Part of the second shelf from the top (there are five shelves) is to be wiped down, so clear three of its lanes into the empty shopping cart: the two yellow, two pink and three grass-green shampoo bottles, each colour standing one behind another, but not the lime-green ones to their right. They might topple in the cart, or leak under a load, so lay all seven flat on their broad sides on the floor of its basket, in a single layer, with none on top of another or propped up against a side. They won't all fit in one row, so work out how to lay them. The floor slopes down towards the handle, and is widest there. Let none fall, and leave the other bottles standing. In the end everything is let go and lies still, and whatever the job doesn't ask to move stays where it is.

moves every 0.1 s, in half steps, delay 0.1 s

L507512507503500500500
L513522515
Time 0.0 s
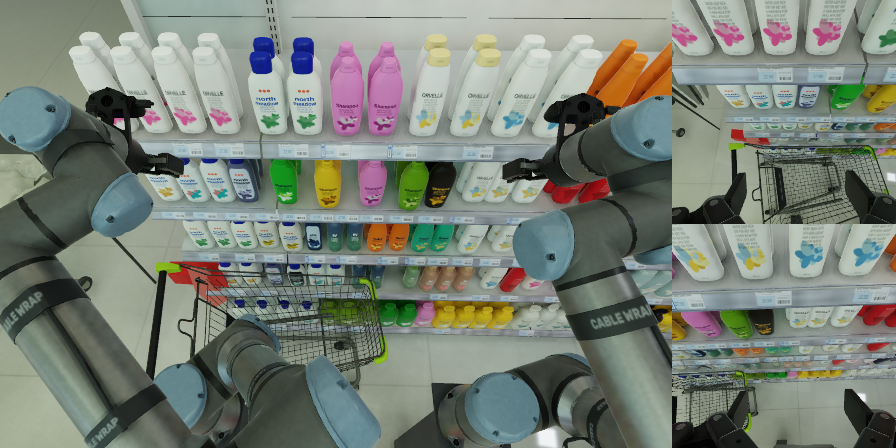C557 R592649373502587549600500495088 L408647377500587548600501500087

L531554534511500503500
L547580552515500505500
L567614571522500507500
L583640586528500507500
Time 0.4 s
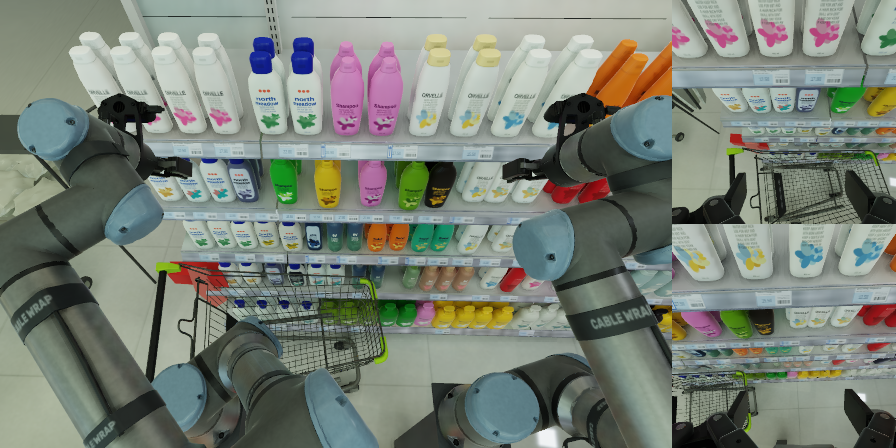C557 R592649373502587549600500495088 L410651380499586551600501500087

L596660597532500506500
L604672603534502505500
L609678603537502502500
L614680602538502501500
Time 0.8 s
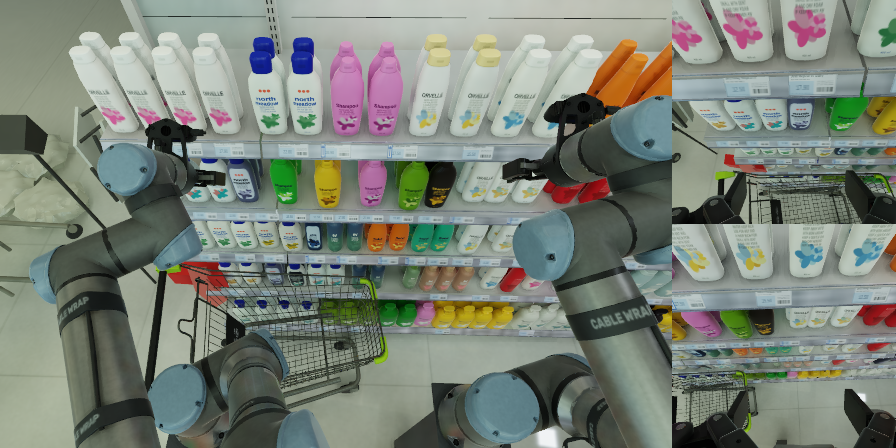C557 R592649373502587549600500495088 L419668391496580560600504500087

L615682601538502501500
L617682597538502498500
L617684594540502496500
L618686593540502494500
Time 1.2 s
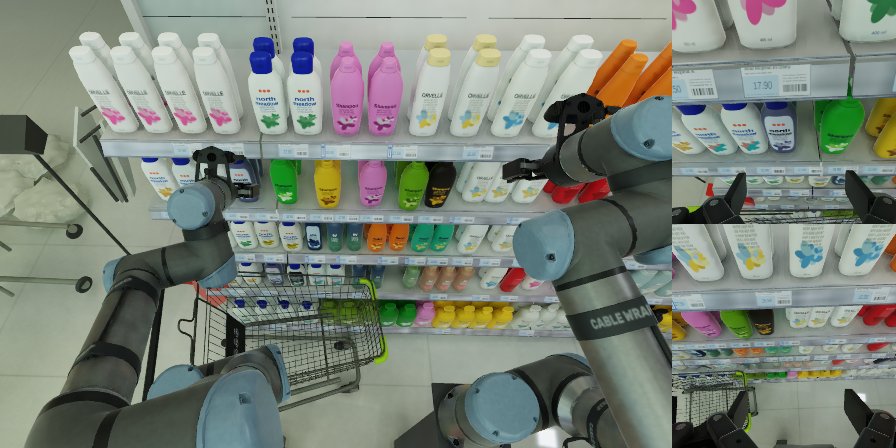C557 R592649373502587549600500495088 L432690404496570572600505500087

L616682590541502492500
L613682587541504492500
L604666576539504492500
L591650566537504493500
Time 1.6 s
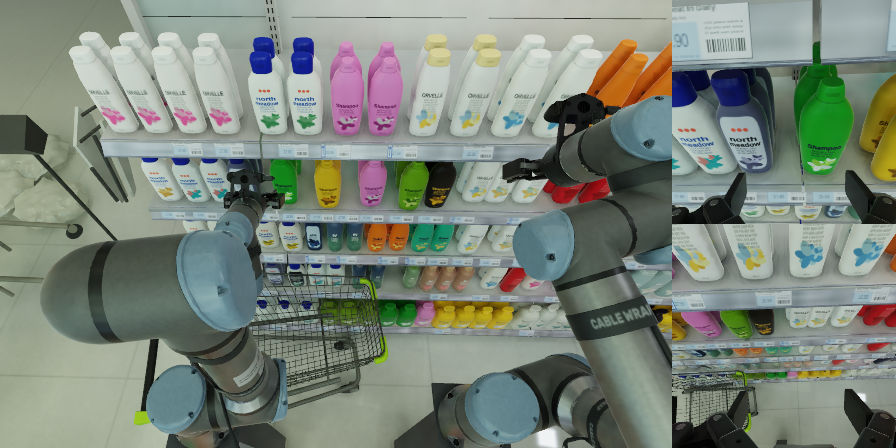C557 R592649373502587549600500495088 L444709416498558581600503500087

L572618550530504494500
L553588535523502496500
L534558520516502497500
L521534511509500498500
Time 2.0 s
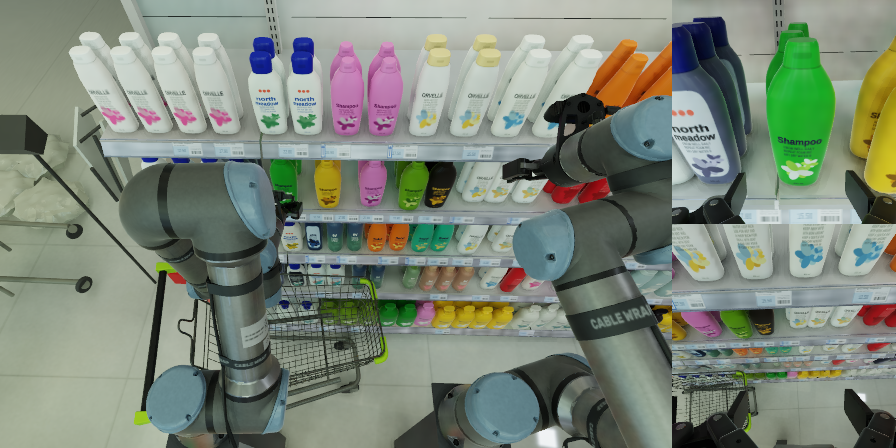C557 R592649373502587549600500495088 L455727424501545589600501498087

L511518506
L506508503
L503504503
hold
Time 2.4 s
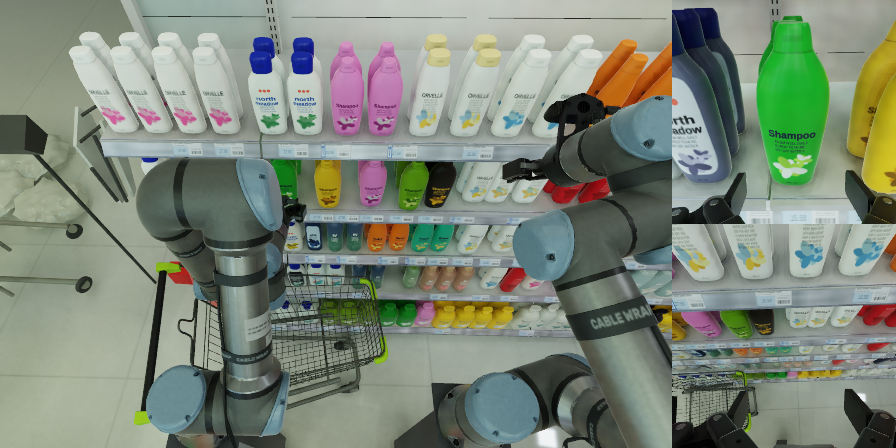C557 R592649373502587549600500495088 L457730425502543590600500498087

hold
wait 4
L501498516500504500500
L500498533500508500500
L498496564500514500500
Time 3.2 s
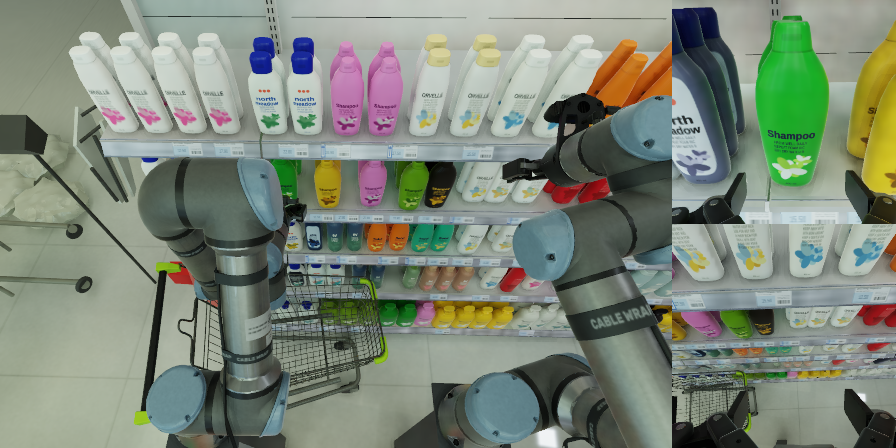C557 R592649373502587549600500495088 L457730425502543590600500498087

L497494589501520501500
L499494598501518501500
L502496601500512500500
L503498584500508500500
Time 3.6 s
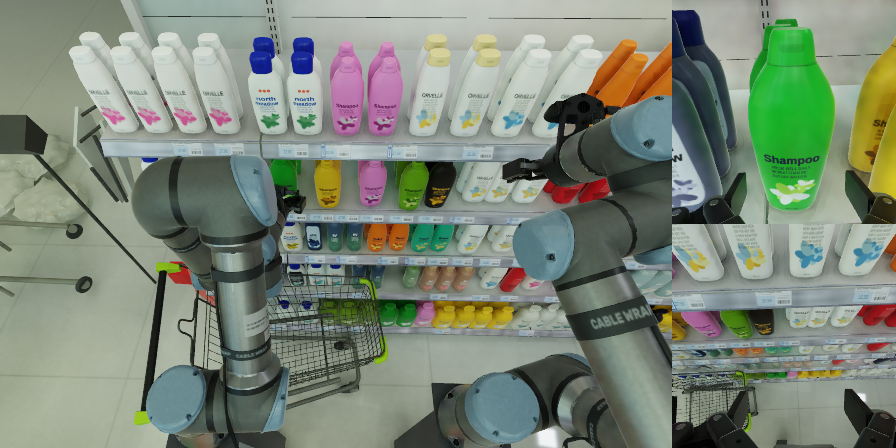C557 R592649373502587549600500495088 L457730434508542590600500491087

L504500567
L502500544500502500460
L501498528500500500460
L501498516500500500460
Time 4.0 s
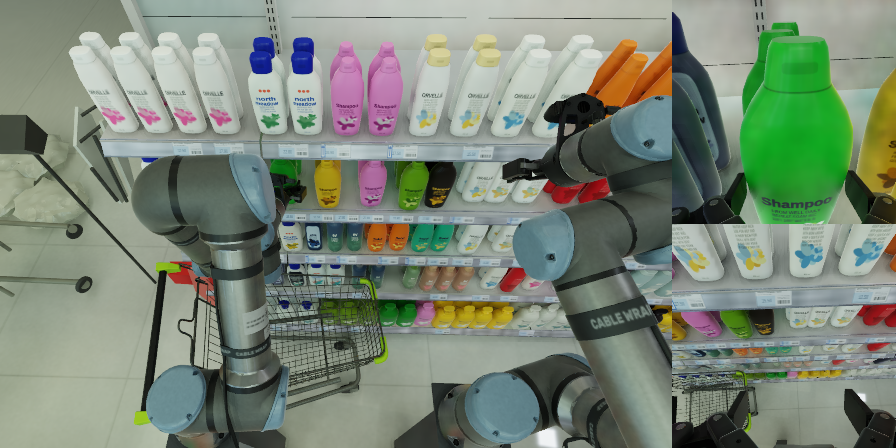C557 R592649373502587549600500495088 L457729443510542590599500489087

L500500508
L500500503500500500460
L500500503500500500460
L500500500500500500460
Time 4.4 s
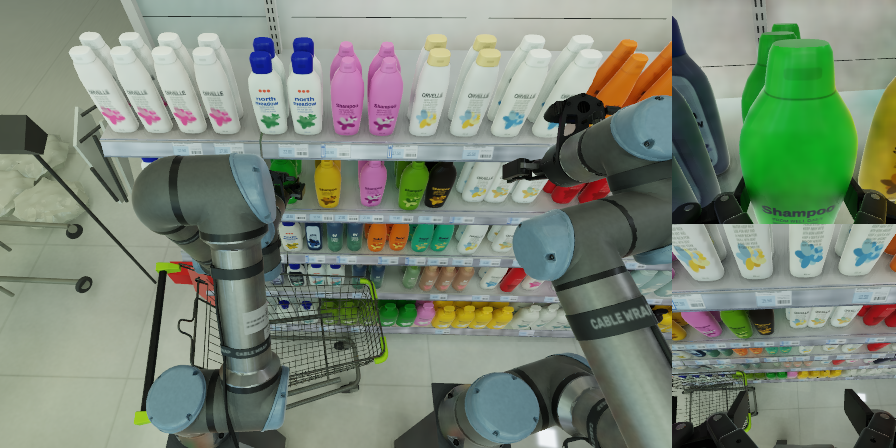C557 R592649373502587549600500495088 L457729444510542590599500489078

hold
L499488490
L498476480
L493472444
L489472410
L484478372
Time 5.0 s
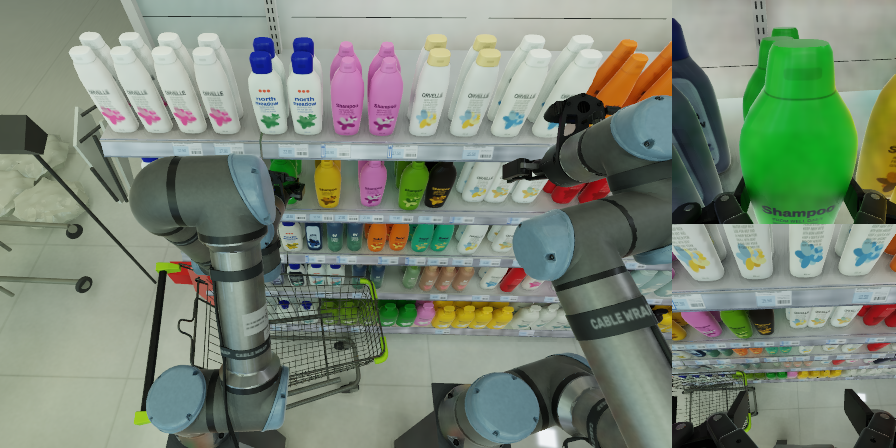C557 R592649373502587549600500495088 L457728442510542590599500489078

L483482343
L479524325491506511490
L478564315481510520490
L478614326467518532490
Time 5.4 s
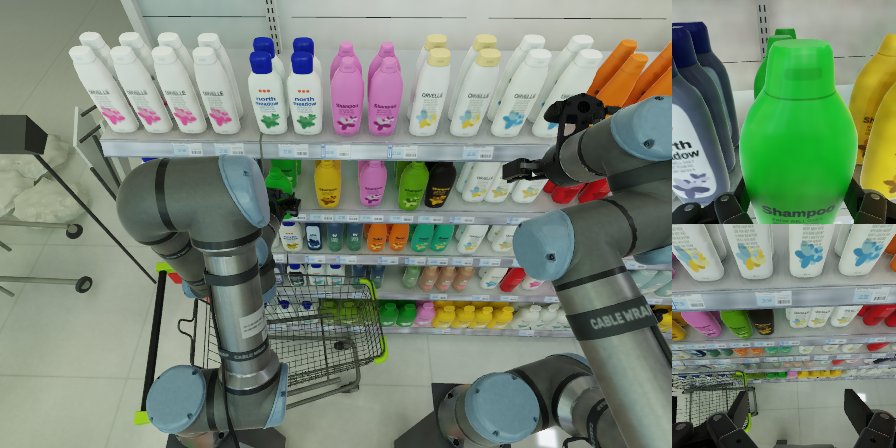C557 R592649373502587549600500495088 L455727425510544589599501489078

L480654340458522540490
L480684359451528544490
L481702374447532545490
L482714384442536544490
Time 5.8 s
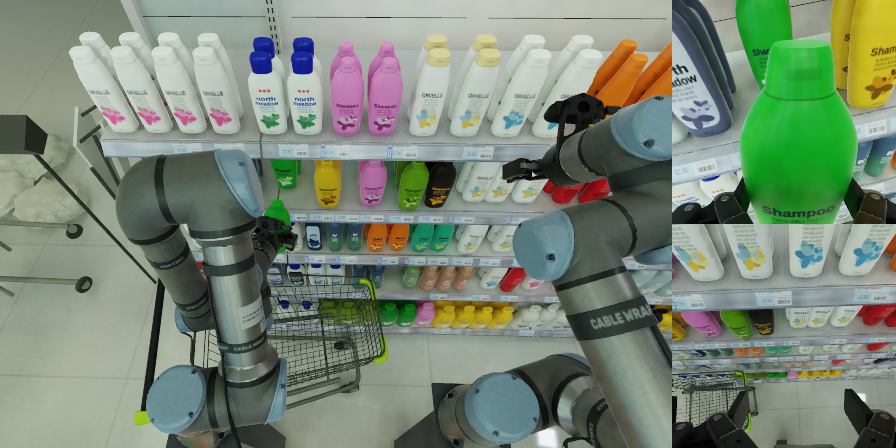C557 R592649373502587549600500495088 L453744406509559581597514479078

L481720393441540542490
L483726397441542539490
L483728400441544537490
L481730404442544534490
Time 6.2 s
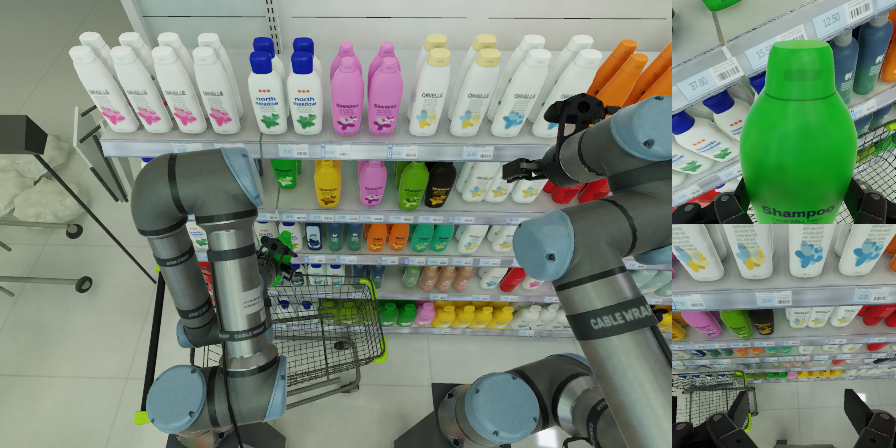C557 R592649373502587549600500495088 L451767394508575565590523463078

L479730405442546531490
L479732405442546528490
L481732407442546525490
L479732408444546521490
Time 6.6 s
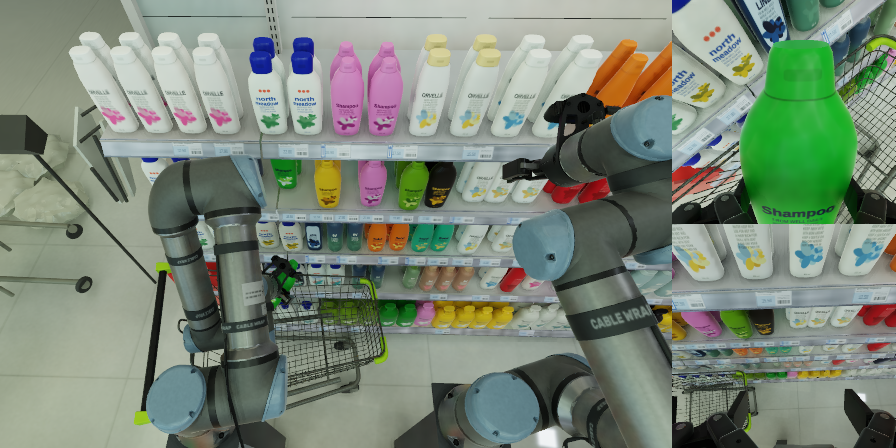C557 R592649373502587549600500495088 L448798382506591541576522439078

L478732407442546520490
L478732407444544518490
L478732407444544515490
L478724410447542516490
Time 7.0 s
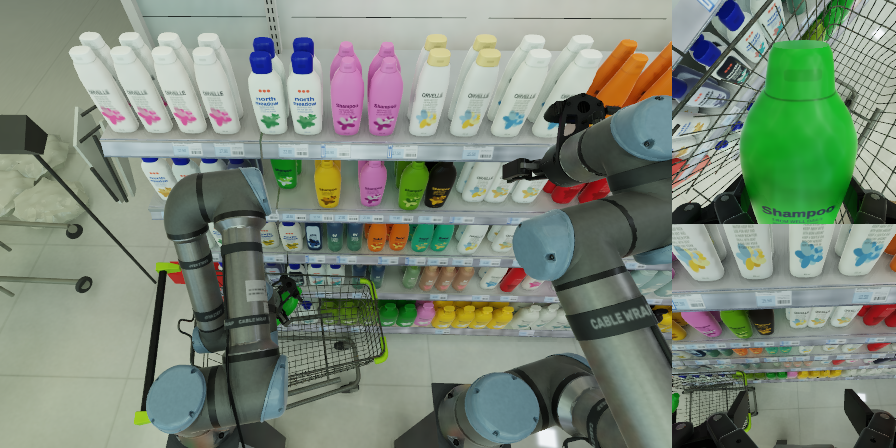C557 R592649373502587549600500495088 L446826371503598517562511422078

L478718412450540513490
L479692422456536510490
L481670431461530508490
L484632447470524506490
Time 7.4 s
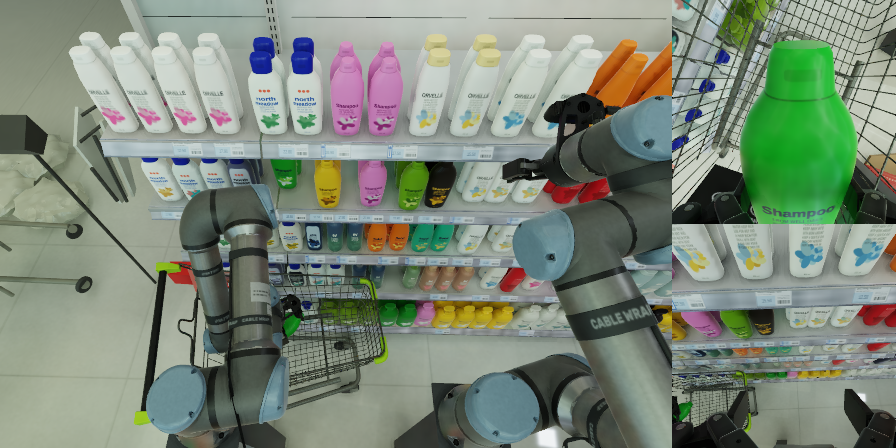C557 R592649373502587549600500495088 L443852361499600496547497412078

L488600460477518504490
L492564473484512503490
L495538483490506501490
L498520491494504500490
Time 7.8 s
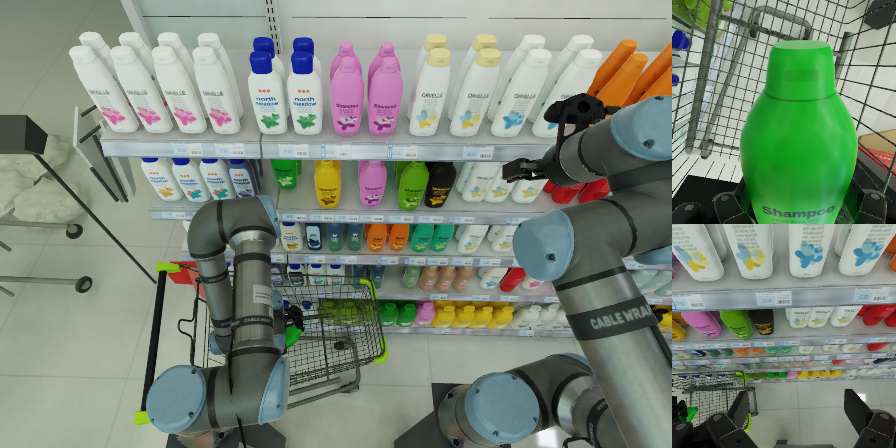C557 R592649373502587549600500495088 L441865356496599485540488409078

L500510494
L500504497
hold
hold
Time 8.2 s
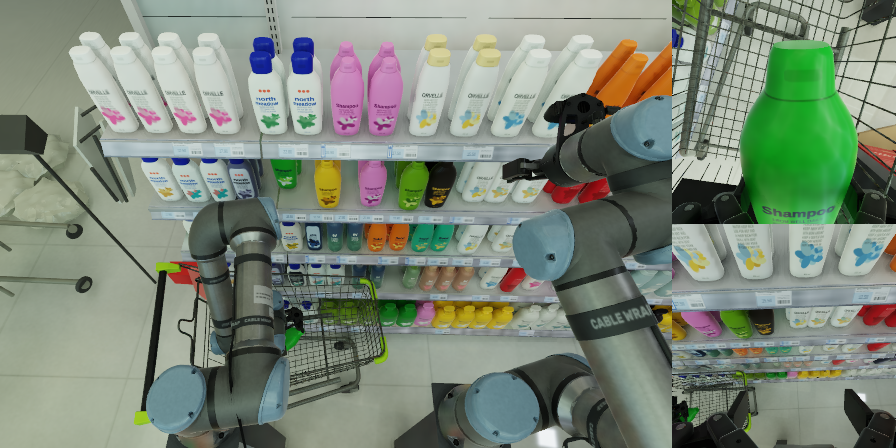C557 R592649373502587549600500495088 L441867355496599484539487409078

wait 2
L497514494497502503490
L495530488494504503490
L489572473486510505490
L484610458478516506490
L477648445471520507490
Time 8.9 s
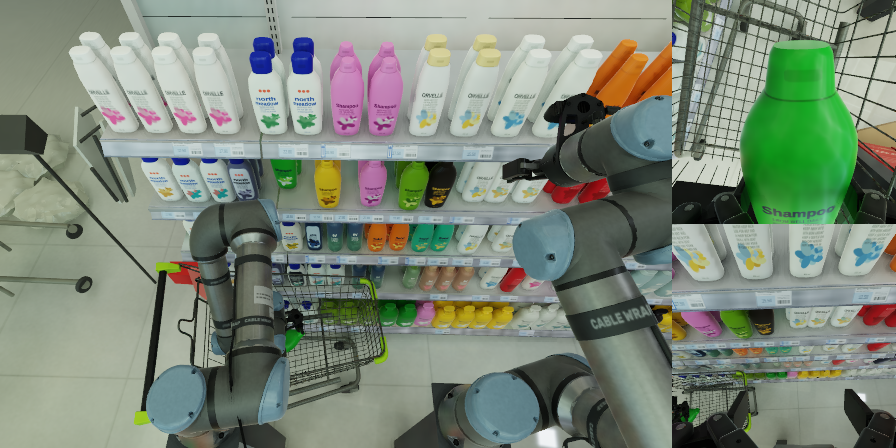C557 R592649373502587549600500495088 L441871354495598481538484409078

L472676436467522505490
L468682437468522507490
L465682440470520506490
L462668448477516504490
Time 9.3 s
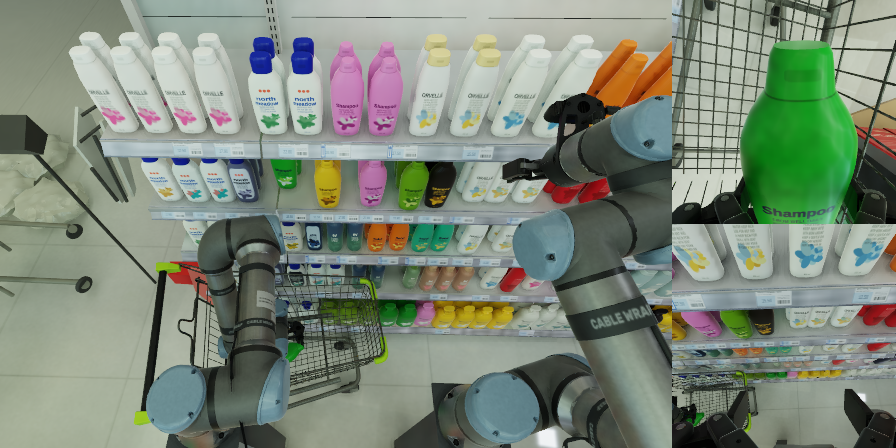C557 R592649373502587549600500495088 L438890347490595470530474408078

L460656455483514505490
L459638467490510504490
L460622477494508503490
L461604484
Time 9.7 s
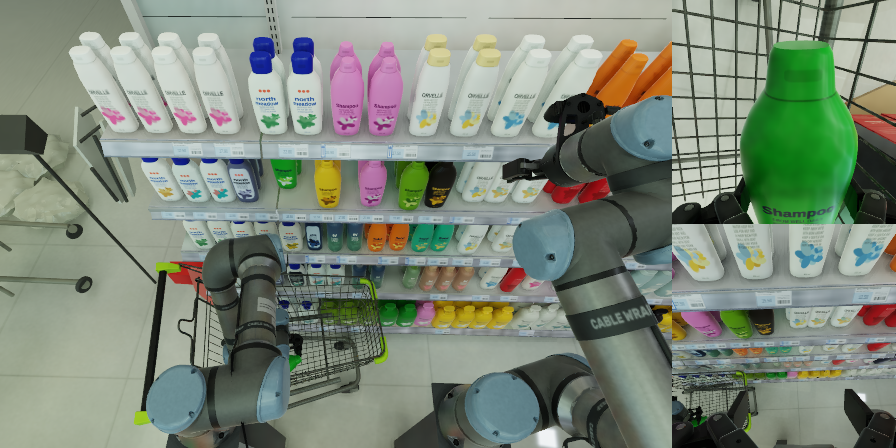C557 R592649373502587549600500495088 L433910342487592463525467409078

L464592490
L468578494
L471570494
L475556496
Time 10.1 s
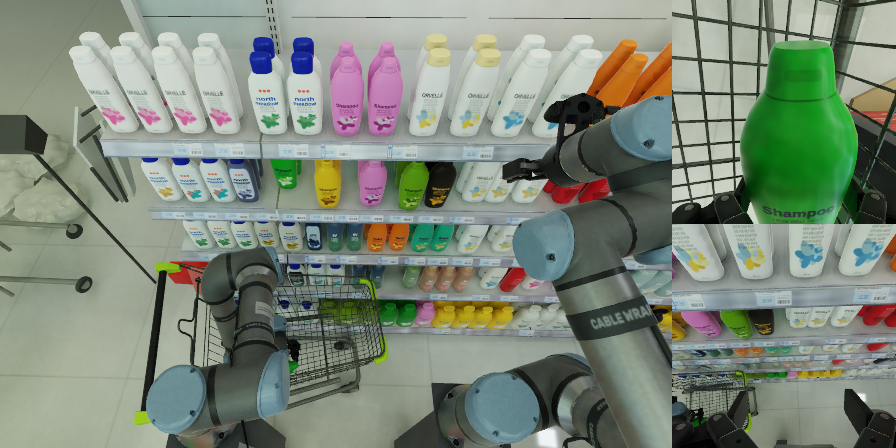C557 R592649373502587549600500495088 L429921340486592462524466409078

L479546497
L485532498499500501514
L490520498500500500510
L494512500500500500510
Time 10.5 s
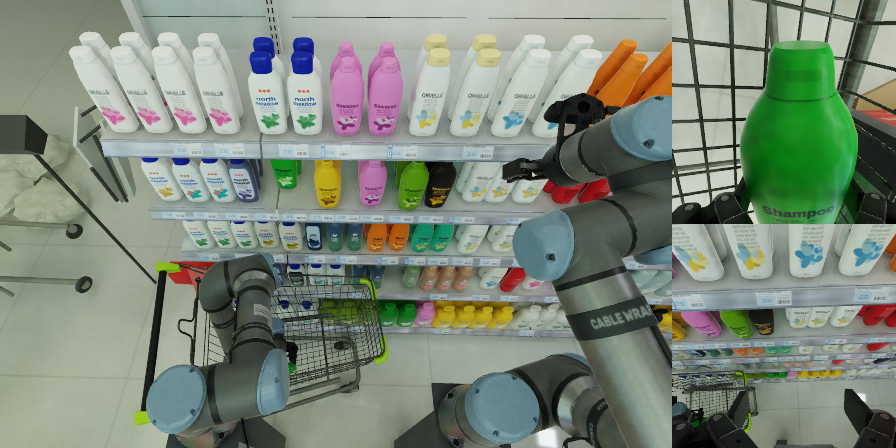C557 R592649373502587549600500495088 L426927340486592462524466409078

L497506500500500500510
L497504500500500500510
hold
hold
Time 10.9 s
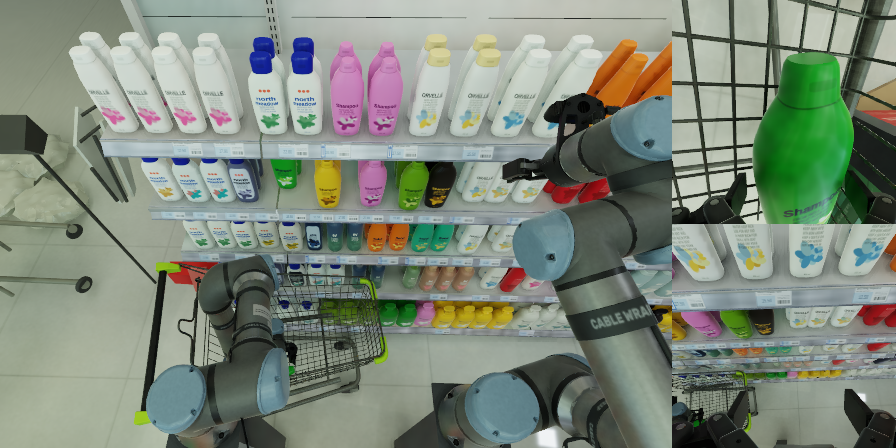C557 R592649373502587549600500495088 L426928340486592462524466409087

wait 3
L503488503
L504476504
L508462506
L509452510
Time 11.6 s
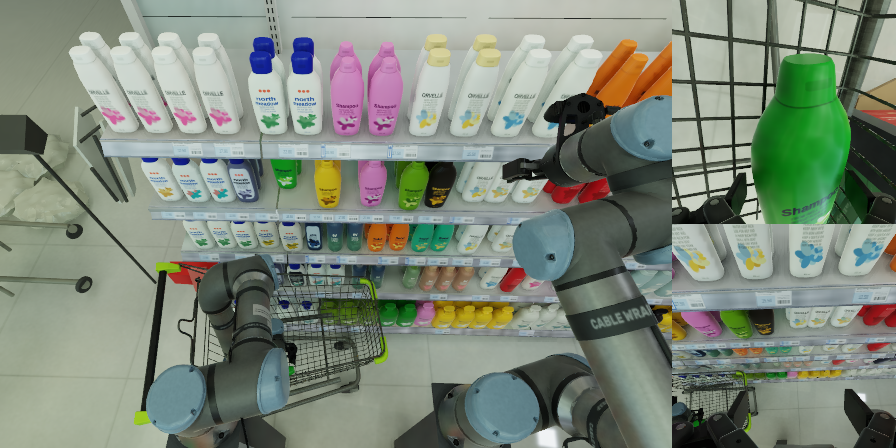C557 R592649373502587549600500495088 L426928339486591462524466409087

L511440512
L512430513
L516416515
L520404519501498501500
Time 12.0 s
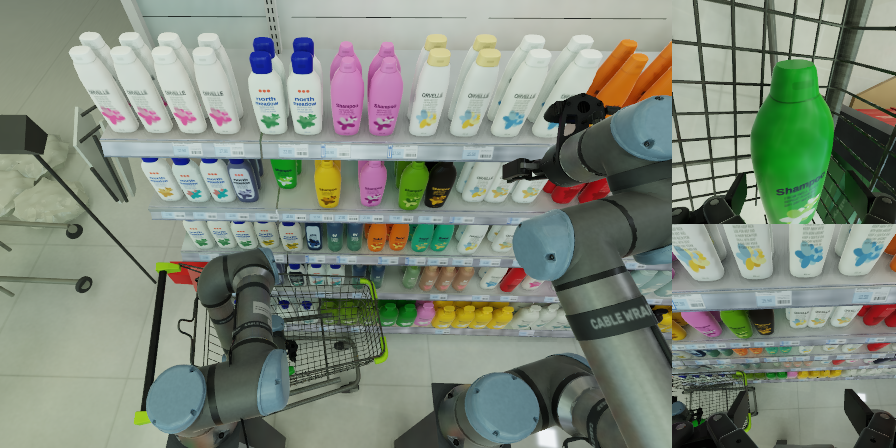C557 R592649373502587549600500495088 L427922340486591462524466409087

L528390526504496502500
L535378533508492500500
L546364542514490501500
L554352548518486502500
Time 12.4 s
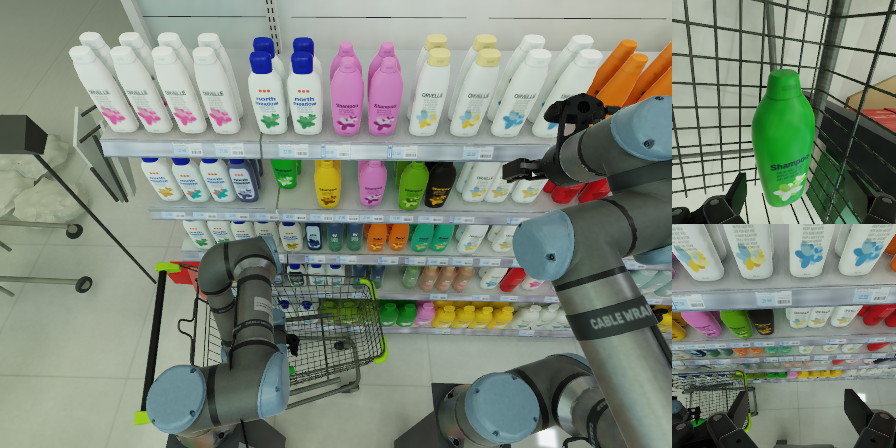C557 R592649373502587549600500495088 L429911342486592462525467409087

L568338557527482503500
L579326566532480503500
L588314574538476503500
L596306580542472502500
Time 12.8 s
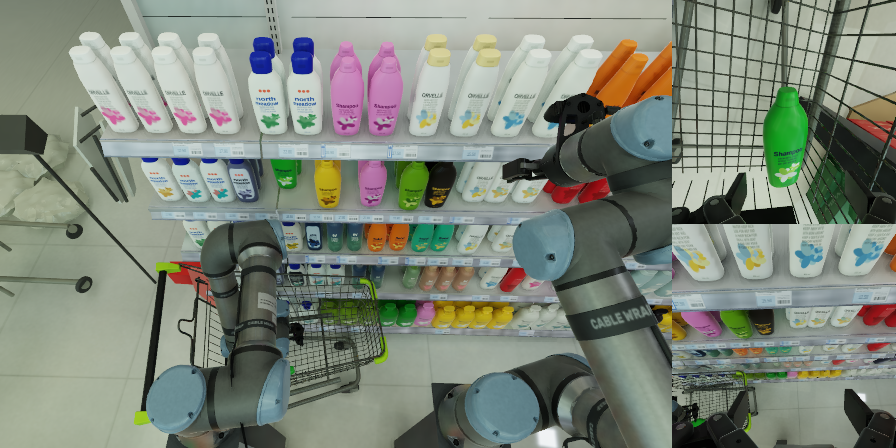C557 R592649373502587549600500495088 L437890350487595471532477408087

L603302585547470501500
L607300586551468500500
L610298589552468498500
L613298589554466497500
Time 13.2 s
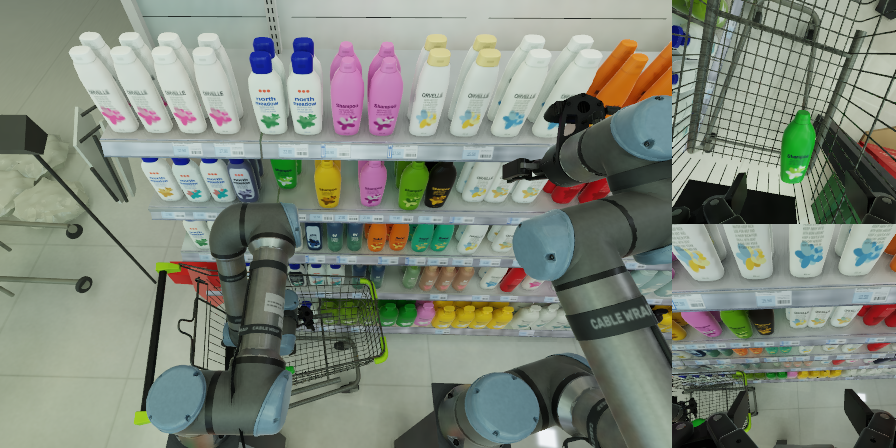C557 R592649373502587549600500495088 L448867360488599488543494410087

L613298589555466496500
L613298589557466494500
L613298589557464492500
L612298588557464489500
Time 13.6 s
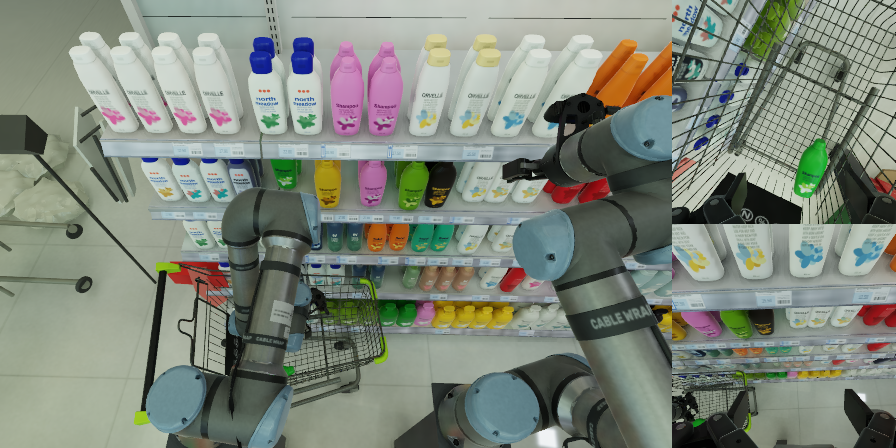C557 R592649373502587549600500495088 L460847370489599506554511417087

L612298588557462486500
L612298588558462483500
L612298588558462480500
L612298585558462478500
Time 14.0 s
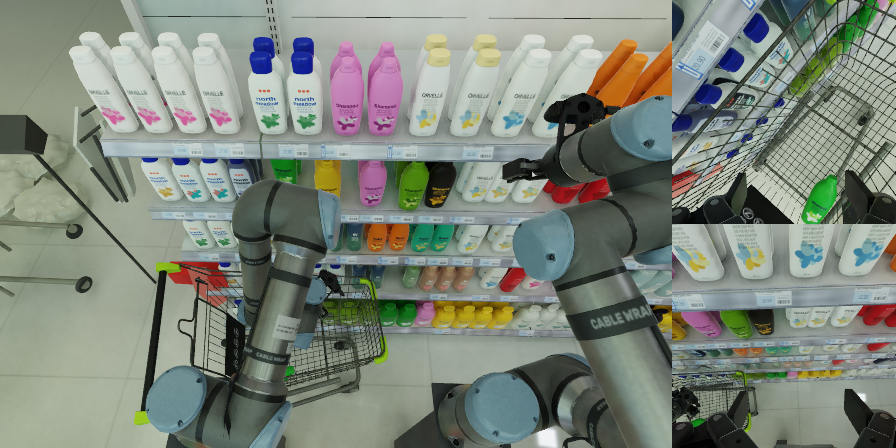C557 R592649373502587549600500495088 L473823381490596528567527430087

L612296585558462475500
L612296585557462470500
L610296584557464468500
L610294586556464463500
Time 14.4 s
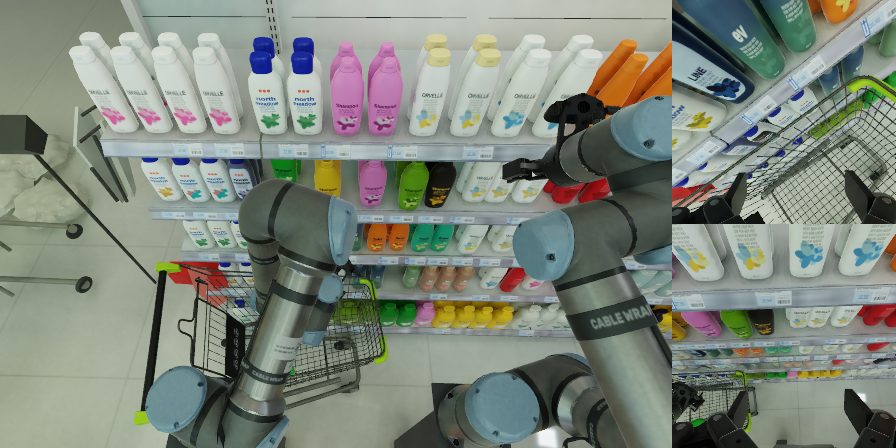C557 R592649373502587549600500495088 L487796393492586551580535452087

L610294586556466460500
L610292586553466457500
L609292585553468455500
L610292584552468453500
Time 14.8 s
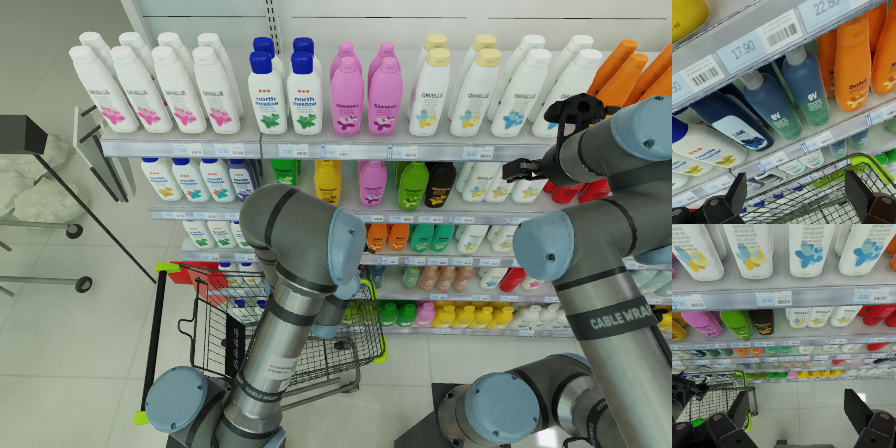C557 R592649373502587549600500495088 L498776402495575566590532470087

L606300579548472452500
L601306576546474453500
L590328567541478455500
L579348558535482461500
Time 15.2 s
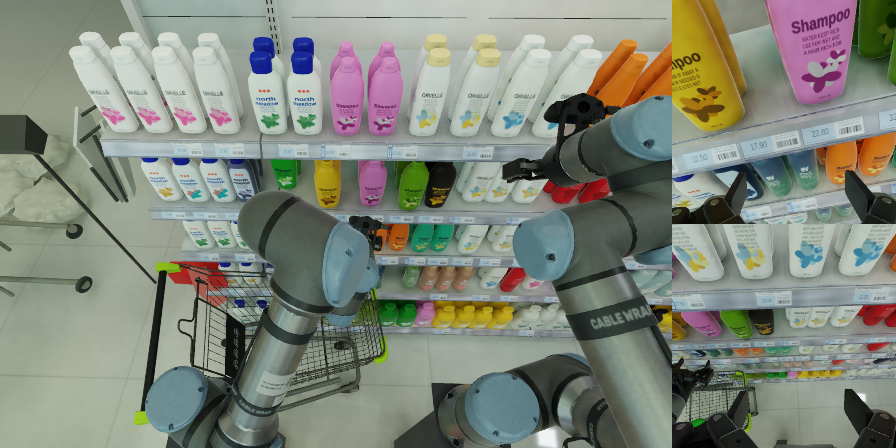C557 R592649373502587549600500495088 L511752412498560580597519488087

L561380544527488467500
L548408532521492476500
L532438520514494482500
L519462512509496489500
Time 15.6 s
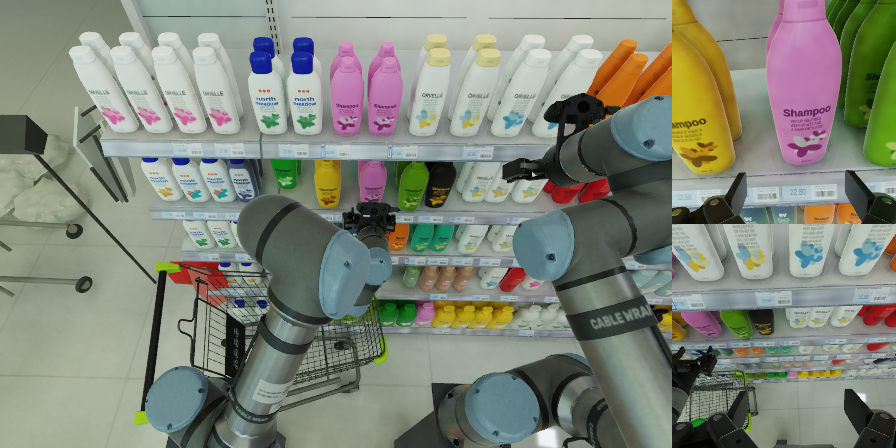C557 R592649373502587549600500495088 L520734419501548588600504497087

L511476506505498493500
L508486503
L506490500
L504494499
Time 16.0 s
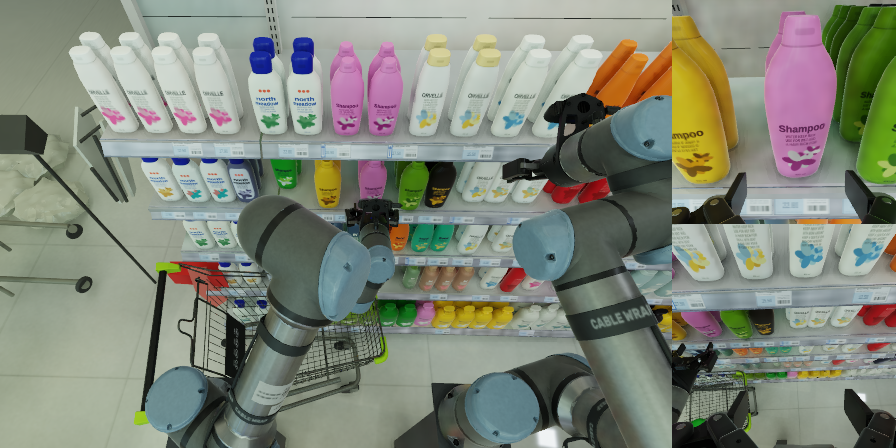C557 R592649373502587549600500495088 L521731420501546589600501498087

L504496499
hold
hold
hold
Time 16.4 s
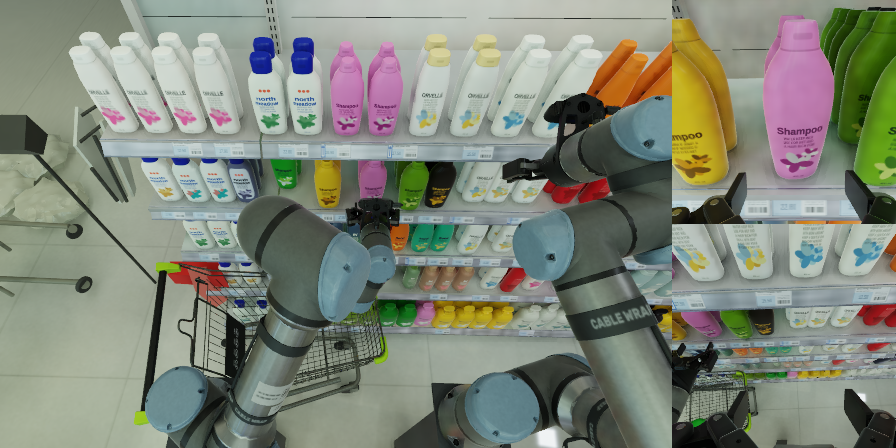C557 R592649373502587549600500495088 L522730420502545589600500498087

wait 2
L499500511
L500500524500498500500
L506498551501490501500
L512498576500484503500
L511500590500484503500
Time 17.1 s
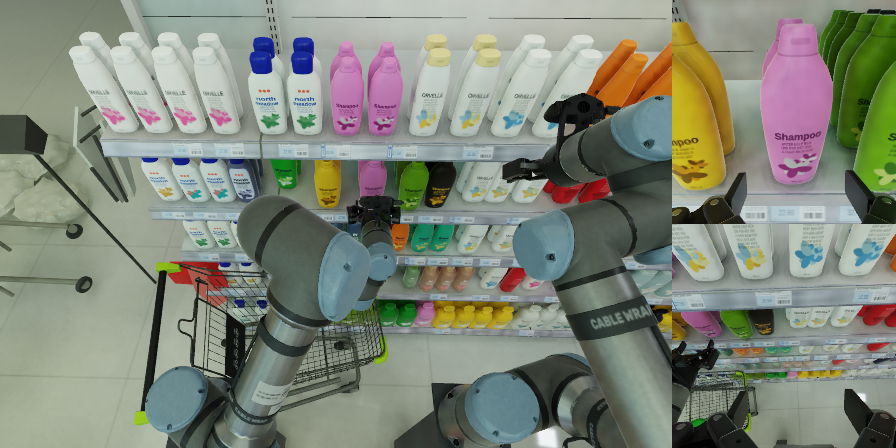C557 R592649373502587549600500495088 L523730423501545589600500499087

L508500598499486501500
L502502592500490500500
L497502583500494500500
L495504566
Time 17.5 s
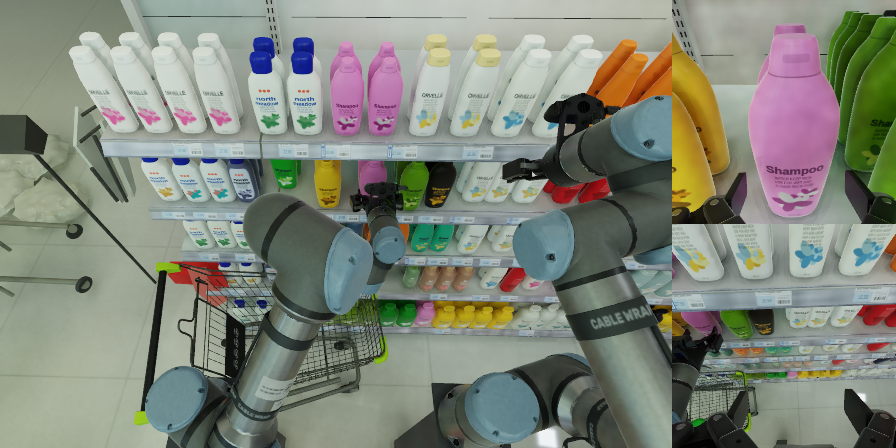C557 R592649373502587549600500495088 L524729434495545589600500505087

L496504552
L495504537500498500460
L496502522499500501460
L496502514499500501460
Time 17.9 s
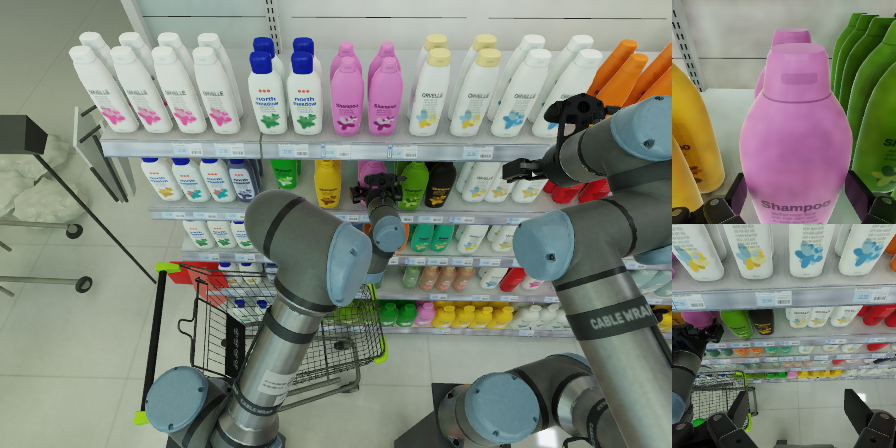C557 R592649373502587549600500495088 L524729440495545589600500506087

L497502508
L497502506500500500460
L497504503500500500460
L497504503500500500460
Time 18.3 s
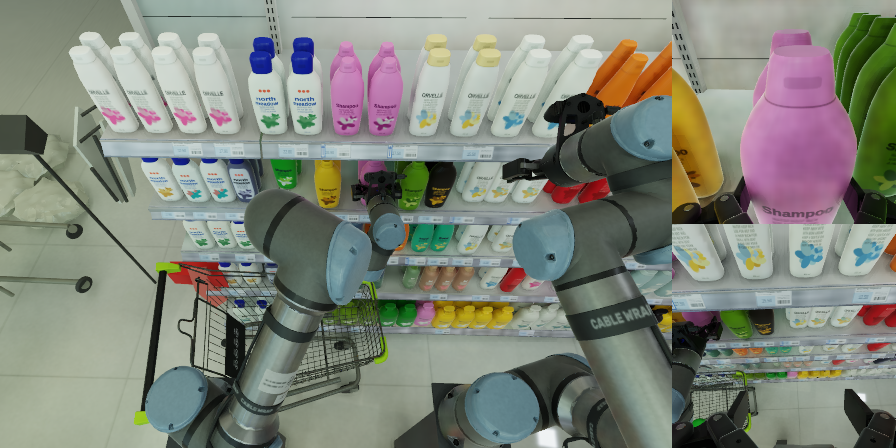C557 R592649373502587549600500495088 L524729442495545589600500506078

L496504501
L496504501
L497504500
hold
hold
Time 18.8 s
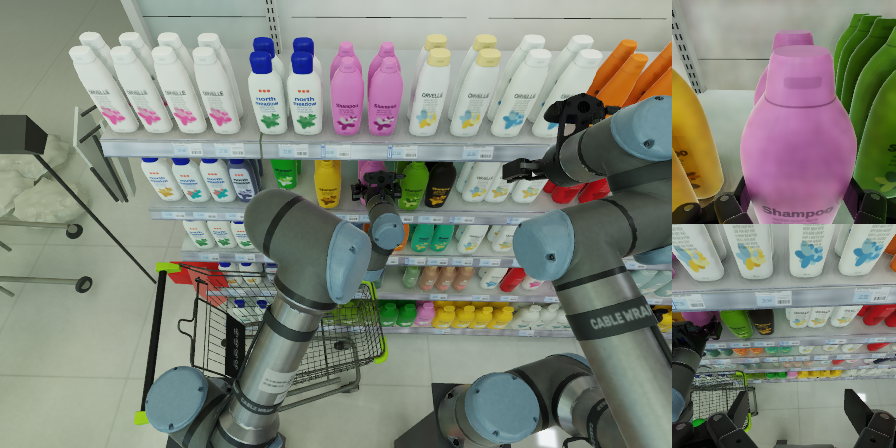C557 R592649373502587549600500495088 L524729442495545589600500506078

hold
L499490490
L501478480
L503474444
L508472410
L511472369
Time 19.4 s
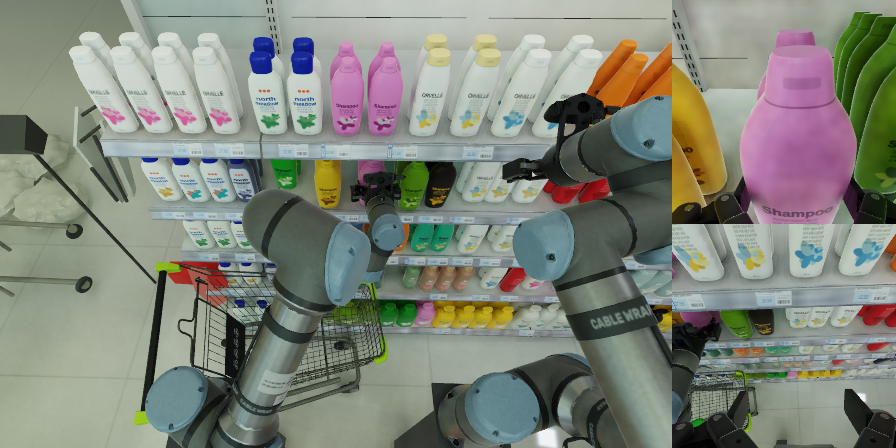C557 R592649373502587549600500495088 L523728439494545589600501506078

L510478338
L491518323494502508490
L470556314488506519490
L442606337479510530490
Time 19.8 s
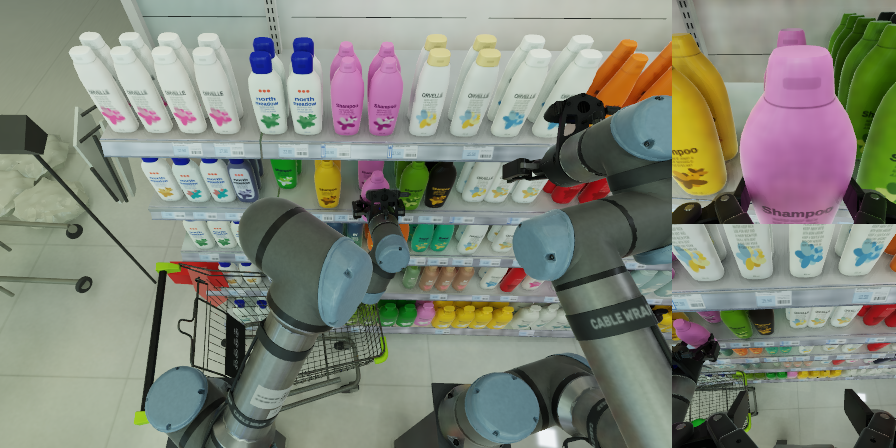C557 R592649373502587549600500495088 L524728422494546588600502506077

L419642360473514538490
L404670390468518545490
L394690415465520548490
L387702435461520549490
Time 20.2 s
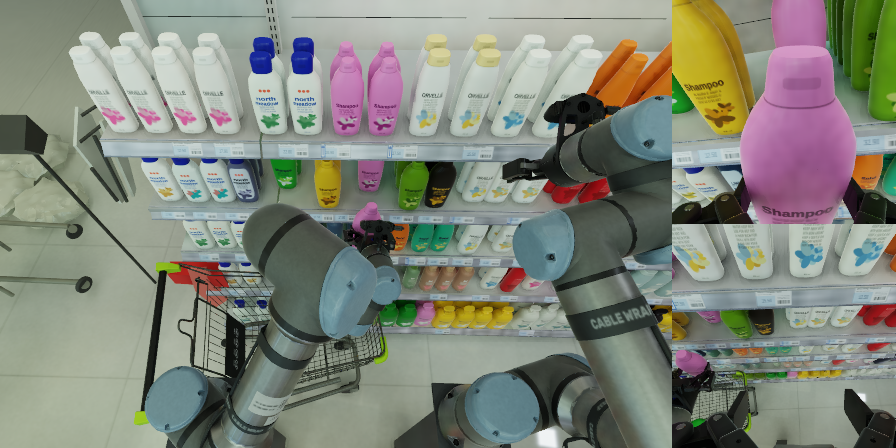C557 R592649373502587549600500495088 L517741406492553584599514501077

L384706449459522547490
L383710457458522546490
L381710464457524544490
L381712467455526540490
